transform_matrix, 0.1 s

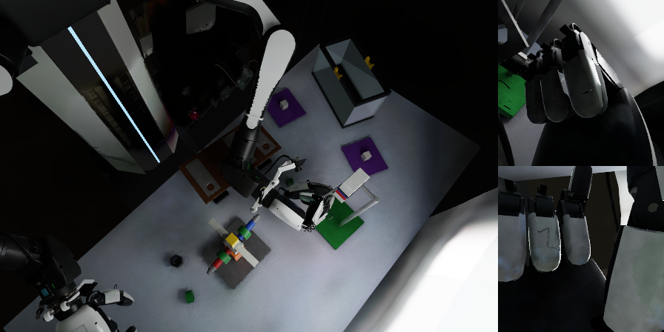R 411 -292 74, 35 69 -63, -89 45 0, 42, tips 39 101 69, 40 35 75, 23 74 8, 39 72 -5, 53 72 -17. L 508 237 112, 32 80 -52, 94 -32 8, 1, tips 32 -87 67, 31 -58 69, 19 -74 9, 32 -73 -5, 47 -73 -20. Camera 541 -50 857, -27 23 -93, 65 76 0
right matrix: -0.284 -0.894 0.347 0.411 -0.566 0.448 0.692 -0.292 -0.774 0.000 -0.633 0.074; gripper: 0.042; thumb: 0.039 0.101 0.069; index: 0.040 0.035 0.075; middle: 0.023 0.074 0.008; ring: 0.039 0.072 -0.005; little: 0.053 0.072 -0.017
left matrix: 0.099 0.944 0.316 0.508 0.513 -0.320 0.796 0.237 0.853 0.084 -0.516 0.112; gripper: 0.001; thumb: 0.032 -0.087 0.067; index: 0.031 -0.058 0.069; middle: 0.019 -0.074 0.009; ring: 0.032 -0.073 -0.005; little: 0.047 -0.073 -0.020

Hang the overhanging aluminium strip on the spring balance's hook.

right matrix: -0.284 -0.894 0.346 0.411 -0.567 0.447 0.692 -0.292 -0.773 0.000 -0.634 0.074; gripper: 0.048; thumb: 0.039 0.100 0.068; index: 0.040 0.035 0.074
left gripper: 0.030; thumb: 0.031 -0.093 0.069; index: 0.031 -0.052 0.071
